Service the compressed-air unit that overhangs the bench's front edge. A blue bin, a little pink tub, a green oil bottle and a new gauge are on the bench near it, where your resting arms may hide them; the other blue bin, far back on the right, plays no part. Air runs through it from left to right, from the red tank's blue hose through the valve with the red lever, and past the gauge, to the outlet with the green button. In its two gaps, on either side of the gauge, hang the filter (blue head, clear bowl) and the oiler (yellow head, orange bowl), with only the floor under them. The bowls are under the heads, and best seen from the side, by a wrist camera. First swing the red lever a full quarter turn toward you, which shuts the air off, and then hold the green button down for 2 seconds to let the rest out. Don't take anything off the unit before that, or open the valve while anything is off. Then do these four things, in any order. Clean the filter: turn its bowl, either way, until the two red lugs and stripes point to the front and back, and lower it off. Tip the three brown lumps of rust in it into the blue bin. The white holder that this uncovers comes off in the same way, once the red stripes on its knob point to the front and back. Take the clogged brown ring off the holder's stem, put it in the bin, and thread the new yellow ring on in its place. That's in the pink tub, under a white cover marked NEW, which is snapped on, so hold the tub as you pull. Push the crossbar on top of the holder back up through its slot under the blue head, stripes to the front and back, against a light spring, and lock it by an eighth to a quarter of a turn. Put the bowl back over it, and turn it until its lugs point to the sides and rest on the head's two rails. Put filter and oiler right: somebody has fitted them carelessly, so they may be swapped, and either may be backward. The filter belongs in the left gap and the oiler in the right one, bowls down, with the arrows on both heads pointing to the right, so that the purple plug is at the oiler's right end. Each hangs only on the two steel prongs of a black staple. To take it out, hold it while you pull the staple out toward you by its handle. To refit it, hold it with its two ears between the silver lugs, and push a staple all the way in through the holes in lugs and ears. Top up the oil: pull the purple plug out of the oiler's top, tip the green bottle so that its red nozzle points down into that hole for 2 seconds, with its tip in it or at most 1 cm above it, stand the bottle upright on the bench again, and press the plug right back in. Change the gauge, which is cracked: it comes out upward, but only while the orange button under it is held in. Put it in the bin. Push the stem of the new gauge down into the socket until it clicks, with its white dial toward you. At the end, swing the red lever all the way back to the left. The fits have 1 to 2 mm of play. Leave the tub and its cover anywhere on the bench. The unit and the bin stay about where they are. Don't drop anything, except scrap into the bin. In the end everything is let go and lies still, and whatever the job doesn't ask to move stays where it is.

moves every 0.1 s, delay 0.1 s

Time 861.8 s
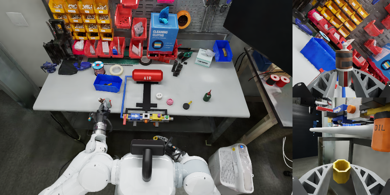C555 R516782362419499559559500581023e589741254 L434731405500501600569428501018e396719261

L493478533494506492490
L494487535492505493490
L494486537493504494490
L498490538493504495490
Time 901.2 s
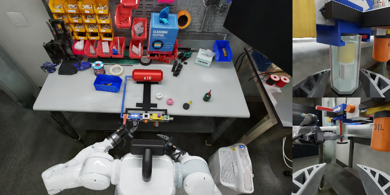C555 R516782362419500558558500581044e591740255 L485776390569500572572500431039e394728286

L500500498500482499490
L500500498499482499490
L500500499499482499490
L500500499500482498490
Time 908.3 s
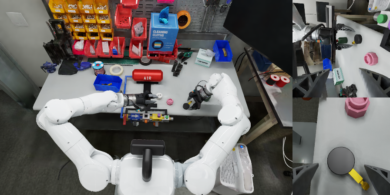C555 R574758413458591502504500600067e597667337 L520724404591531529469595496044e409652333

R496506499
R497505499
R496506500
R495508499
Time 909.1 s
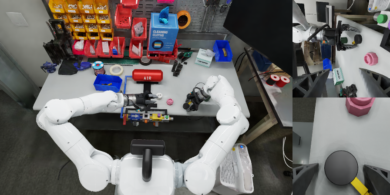C555 R571763413457590502504500600060e596669339 L520724404591531529469595496044e409652333

R499501500500500500460
R500501499500500500460
R500501499500500500460
R500501499500500500460
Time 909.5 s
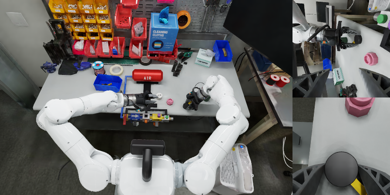C555 R571763413458591502504500600046e596668339 L520724404591531529469595496044e409652333

hold
R497486498
R494470497499500501490
R477460496500499506490
R461460493500499510490
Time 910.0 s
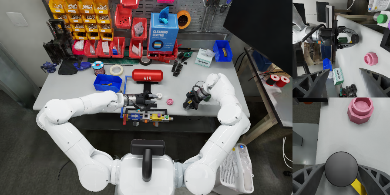C555 R568756411456590500504501600046e596665337 L520724404591531529469595496044e409652333

R453462491499498512490
R452463493499498512490
R457468495499498510490
R461471497500498508490
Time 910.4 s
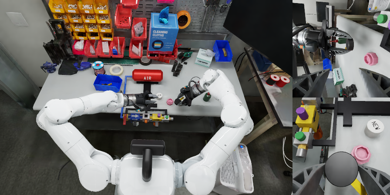C555 R550742409443582498502503600046e597661335 L520724404591531529469595496044e409652333

R465475498500499507490
R467477499500499507490e499501501
R469479499500499506490e499502502
R468480497499499507490
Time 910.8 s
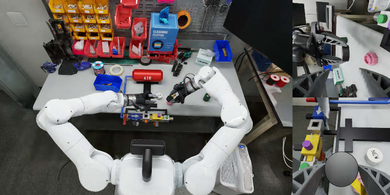C555 R537732408435576497500504600046e596660335 L520724404591531529469595496044e409652333

R480487498500499504490
R493496500
R500498501
R500498501
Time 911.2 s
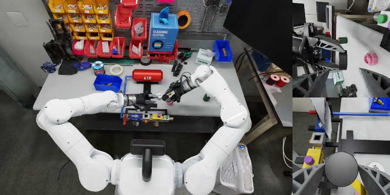C555 R530729407432573496498504600046e596660335 L520724404591531529469595496044e409652333

R500498501
R500498501
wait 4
L510502504500500502500
L519504508500500503500
L516503505
L513506503
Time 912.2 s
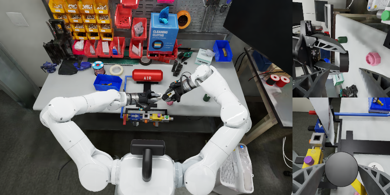C555 R530728408432573496498504600046e596660335 L524724406590532529467594496044e413651336

L514507505
L515506504
L509504501
L507502501
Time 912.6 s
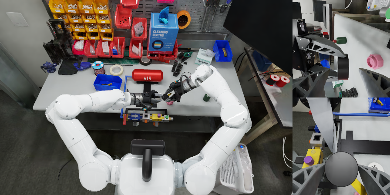C555 R530728408432573496498504600046e596660335 L529727407590533529467594496044e417652339

L508501503
L508502503
L507502502
L507502502
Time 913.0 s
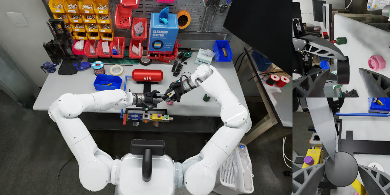C555 R530728408432573496498504600046e596660335 L531728408590533529467594496044e419653341

L508502503
L506501502
L503500501500500500460
L501499501500500500460
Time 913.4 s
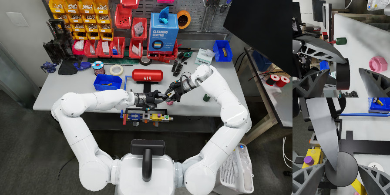C555 R530728408432573496498504600046e596660335 L533728408590533529467594496037e421653343

L501499500500500500471
L500501500499500500483
L500501500499500500483
L500501500500500500483
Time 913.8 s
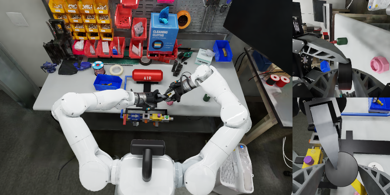C555 R530728408432573496499504600046e596660335 L534728409590533529467594496018e421653343

hold
hold
R500500500500500500525
R500500500500500500525
R500500500500500500521
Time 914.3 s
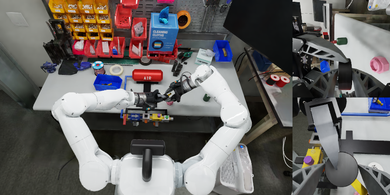C555 R530728408432573496499504600057e596660335 L534728409590533529467594496018e421653343

hold
R510490500
R520479500
R526473503501501501500
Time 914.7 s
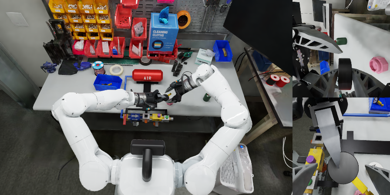C555 R532726407432573496498504600069e596659334 L534728409590533529467594496018e421653343

R519482502
R514491489503506504500 L494499496493496502490
R513495475505511507500 L489499492487492504490
R509502465504512509500 L487496491486490504490
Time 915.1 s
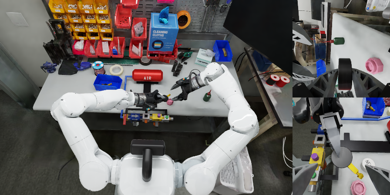C555 R540719405429570504505500600069e603659326 L532729407588538530465593487018e420651341

R500508461504511510500 L487496491486490503490
R495514461503511511500 L487496491486491503490
R492515463502511512500 L486496492486491504490
R488517465502510512500 L486496492486491504490
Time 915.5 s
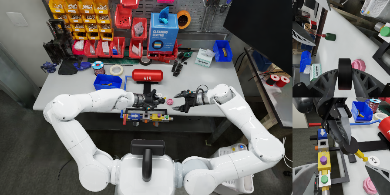C555 R541722392422558522524496597069e620670301 L527729403581550532463585462018e418645335

R486518467502510512500 L487496492486491504490
R486520469502509511500 L487497492486490504490
R485520471502509511500 L488497492486490504490
R486524474502507510500 L489497491485491503490
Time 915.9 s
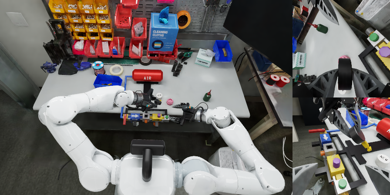C555 R537730381418544537539496592069e624695280 L520730400572562531464571439018e417641330

R488527475502506509500e489524461 L489496492486492503490
R490530477501505509500e490511467 L488496493486491504490
R491534477500504507500 L489496492486491504490
R492535479499504507500 L490495492486491503490
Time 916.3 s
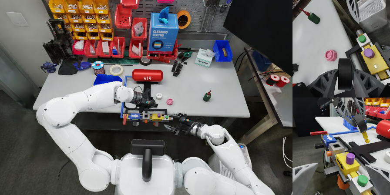C555 R532740372417532546547497588069e619707265 L515730396564573524470553420018e418638327

R492533480499504507500 L489496493486491503490
R495522488499502504500 L494497496492495502490
R498510494e501497500 L494498496492495502490
R500503499e503495502 L490499492487493503490
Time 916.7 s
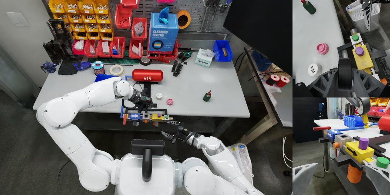C555 R530750367417525549551500586069e616710259 L510729393558580518477537410018e420636326

R500503499 L489498492486491503490
L489499492486491504490
L489501492486492504490
L491502494487492503490
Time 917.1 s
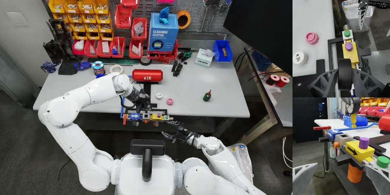C555 R530750367417526549551500586069e616709259 L505729389551586508488516402018e422635327

L494503495490494502490
L497504497495497501490
L498506498497498501490
L498508498497498501490
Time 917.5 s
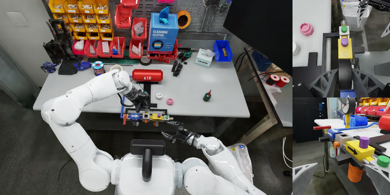C555 R530750366417526549551500586069e616709259 L503731387548588501494505400018e424635329

L498508498497498500490
L498507499497498500490
L499505500e505499503
L500502500e505498501
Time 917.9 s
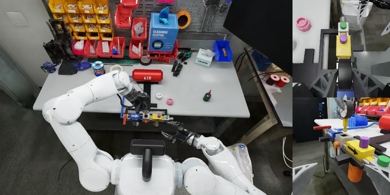C555 R530750366417526549551500586069e616709260 L502733387547588499497501400018e425636330

hold
hold
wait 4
L501503499500499500490
L502506497500497500490
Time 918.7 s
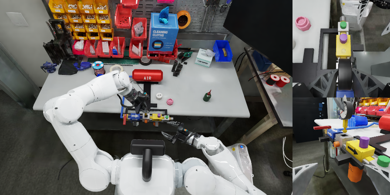C555 R530750366417526549551500586069e616709260 L502734387547588499497501400018e426635330

L501511497
L500512498
L499509499
L499509499
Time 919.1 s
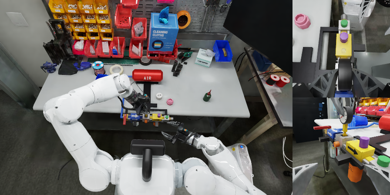C555 R530750366417526549551500586069e616709260 L502737386547588500500501400018e425636330

L500509500
L499509499
L499508499
L499509500
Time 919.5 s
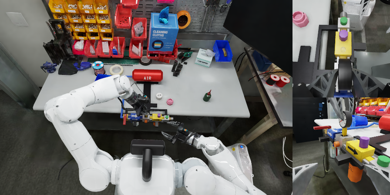C555 R530750366417526549551500586069e616709260 L503740386547588500500501400018e425636331

L499508500
L499506500
L500503500
L500501500
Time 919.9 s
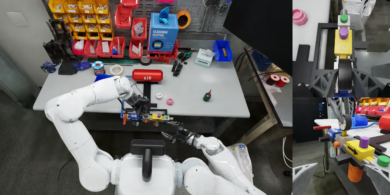C555 R530750366417526549551500586069e616709260 L502742386547588500500501400018e425637332

L500499500
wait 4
L500499500500500500529
L500499500501500500529
L500500500501500500522
L500501499500500500505
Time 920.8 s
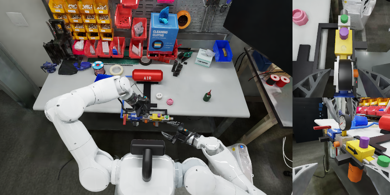C555 R530750366417526549551500586069e616709260 L502742386547588501500501400043e425637331

L488482500
L477462499
L470473501502499503500
L469494499503499506500
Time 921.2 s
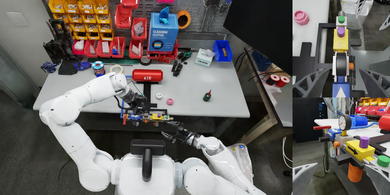C555 R530750366417526549551500586069e616709260 L496734385546589500499500400046e423635327

L471511490501500507460
L474516487500501507460
L476519485499501508469
L478520485499501508489
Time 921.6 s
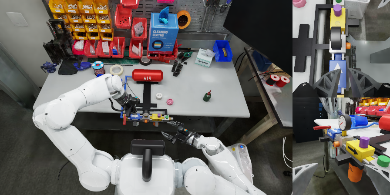C555 R530750366417526549551500586069e616709260 L485738382537593501498502400005e420633323

L487512491499500504500
L488511492499500504500
L486512491499500505500
L486513489499500505500
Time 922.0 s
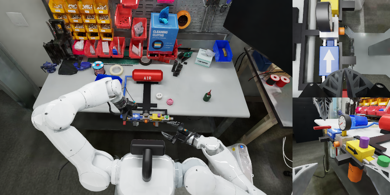C555 R530750366417526549551500586069e616709260 L478743378530595500498500400000e420632322

L491507494
L496508497
L497510499
L497512497
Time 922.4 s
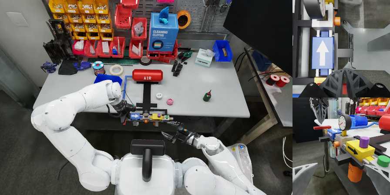C555 R530750366417526549551500586069e616709260 L475747376527596500498500400000e420632321

L498511498
L499509498
L498509498
L498509498500500501500
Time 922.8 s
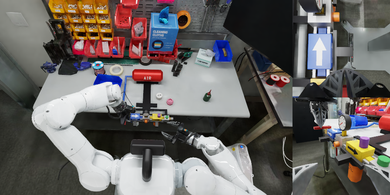C555 R530750366417526549551500586069e616709260 L475750376527596500498500400000e420633323

L498508498e504500503
L499505498
L499503498
L500502498
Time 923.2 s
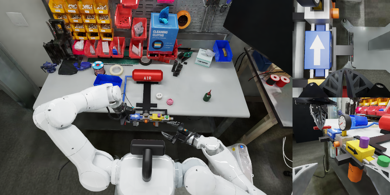C555 R530750366417526549551500586069e616709260 L474752376526597500498500400000e420633323

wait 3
L488501496
L477501493
L473499497
L472498501
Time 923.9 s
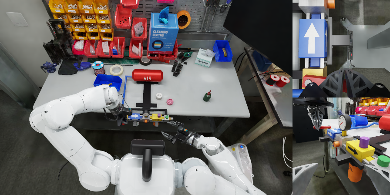C555 R530750366417526549551500586069e616709260 L469753374526597499497500400000e418633321

L473498509
L475499515
L480499519
L484501519
